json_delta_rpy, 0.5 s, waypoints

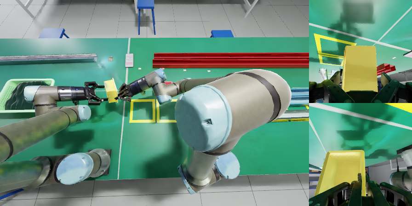R 365 211 158, -28 90 -34, -96 -29 2, 9. L 391 273 172, 30 -78 -55, 93 36 0, 87. Camera 73 -7 771, 38 -2 -93, -3 -100 1

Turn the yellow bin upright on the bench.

{"right": {"position": {"x": 0.1, "y": 0.0, "z": 0.3}, "rotation": {"roll": 0.0, "pitch": 0.0, "yaw": -0.1}, "grip": 0.00}, "left": {"position": {"x": -8.1, "y": 165.3, "z": 106.4}, "rotation": {"roll": 10.3, "pitch": 8.6, "yaw": 33.1}}}
